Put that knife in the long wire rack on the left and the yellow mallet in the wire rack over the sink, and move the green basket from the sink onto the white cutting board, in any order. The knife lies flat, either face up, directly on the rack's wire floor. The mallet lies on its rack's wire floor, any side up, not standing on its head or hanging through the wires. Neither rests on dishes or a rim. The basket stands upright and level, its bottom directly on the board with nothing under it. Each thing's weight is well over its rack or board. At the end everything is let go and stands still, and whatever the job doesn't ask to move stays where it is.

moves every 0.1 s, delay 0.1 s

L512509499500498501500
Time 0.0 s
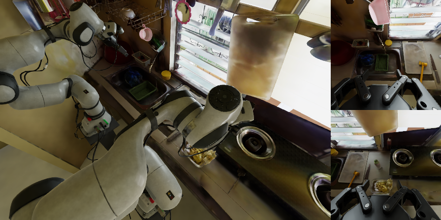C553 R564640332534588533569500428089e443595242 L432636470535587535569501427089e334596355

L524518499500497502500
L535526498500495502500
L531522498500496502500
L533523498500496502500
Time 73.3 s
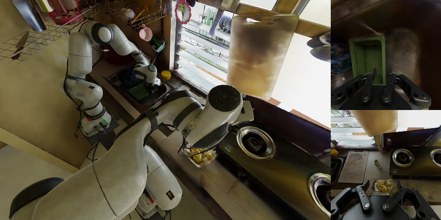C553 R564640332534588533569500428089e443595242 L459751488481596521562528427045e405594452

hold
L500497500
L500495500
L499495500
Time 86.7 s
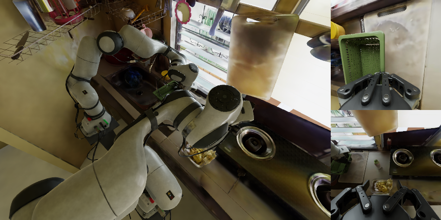C553 R564640332534588533569500428089e443595242 L525713435480596519562527426005e431596430

L536507486503496500495
L533510492503496499495
L529512496503496499495
L523511501504496499495
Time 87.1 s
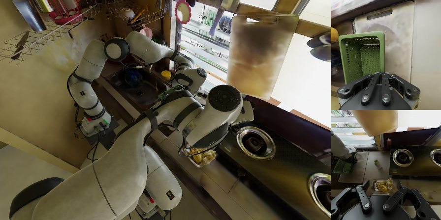C553 R564640332534588533569500428089e443595242 L536715427480596518562526426005e439603426

L520512502505497499495
L518512503505497499495
L516510504505497499495
L514511506506497498495
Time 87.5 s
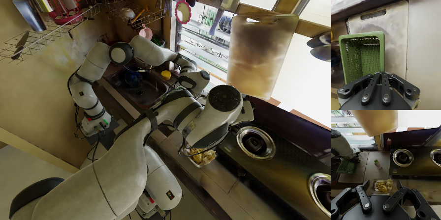C553 R564640332534588533569500428089e443595242 L539718424479596516562526426005e443608425

L512510508506497498495
L511510509506497498495
L510510510506498498495
L509511510506498498495
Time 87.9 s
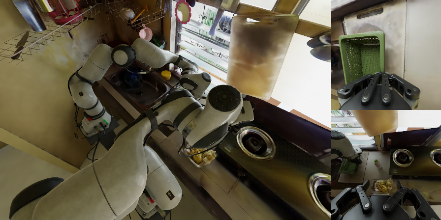C553 R564640332534588533569500428089e443595242 L541721423479596516562526426005e445611425

L509511510507498498495
L508509510507498498495
L508507510506498498495
L507505510506498498495
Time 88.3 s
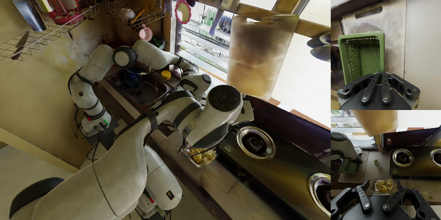C553 R564640332534588533569500428089e443595242 L541723423479596517562527426005e446612425

L507505510506498498540
L507504510506498498540
L507504510506498498540
L506504507504498498529
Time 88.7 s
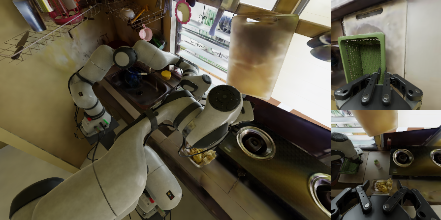C553 R564640332534588533569500428089e443595242 L542724424479596518563528427021e446612424

L504502504503499498517
L503501502501499499505
L502500501
hold
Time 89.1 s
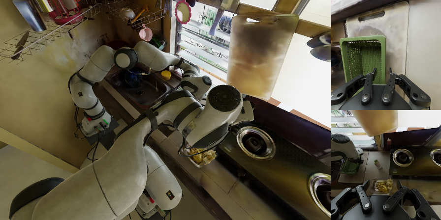C553 R564640332534588533569500428089e443595242 L543725425480596521564529429045e447613424

hold
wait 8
L501489497
L503478495
L506463492499500499505
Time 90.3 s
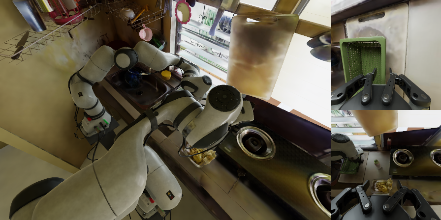C553 R564640332534588533569500428089e443595242 L544724426481596521564529429045e447613423

L506450489498500499505
L504435486496501498516
L503426485494501497511
L501420486492502496522
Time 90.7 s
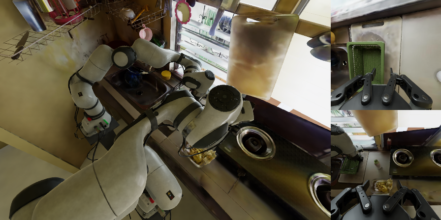C553 R564640332534588533569500428089e443595242 L548713423485597519566525429054e445610422

L499418488490502495512
L495442493492502497511
L491466497494502500500e486481499
L489488497496503502500e492489498
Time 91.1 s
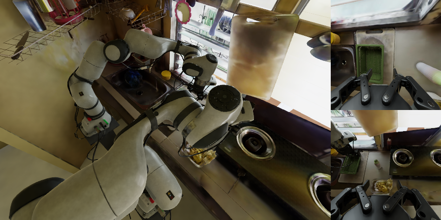C553 R564640332534588533569500428089e443595242 L552691420492599513568515429071e440602422

L488499496497503503500
L489501496498503503500
L490500496499503503500
L492498498
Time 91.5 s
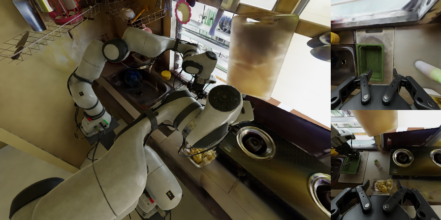C553 R564640332534588533569500428089e443595242 L551690419491599510568514427071e439601422

L493496500
L495495501
L496495501
L498497501
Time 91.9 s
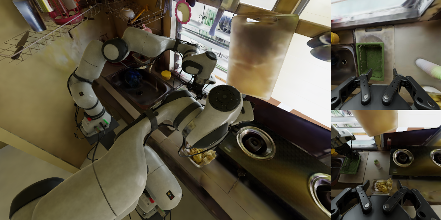C553 R564640332534588533569500428089e443595242 L549690419490599510566514426071e439600422

hold
hold
hold
hold
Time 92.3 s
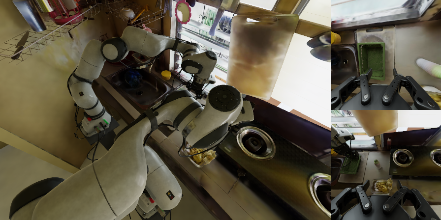C553 R564640332534588533569500428089e443595242 L549689419490599511566515426071e438599421

hold
hold
hold
hold
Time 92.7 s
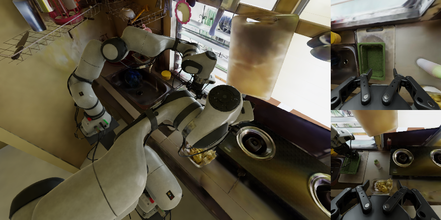C553 R564640332534588533569500428089e443595242 L549689419489599511566515426071e438599421

hold
hold
hold
hold
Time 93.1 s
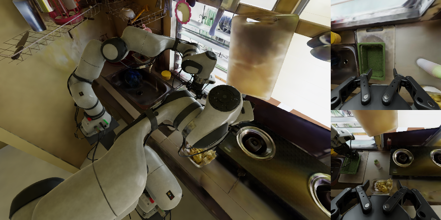C553 R564640332534588533569500428089e443595242 L549689419489599511566515426071e438599421

hold
hold
hold
hold
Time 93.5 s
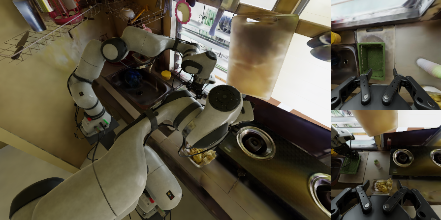C553 R564640332534588533569500428089e443595242 L549689419489599511566515426071e438599421

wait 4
L502499499
L502499499
L502499500
done
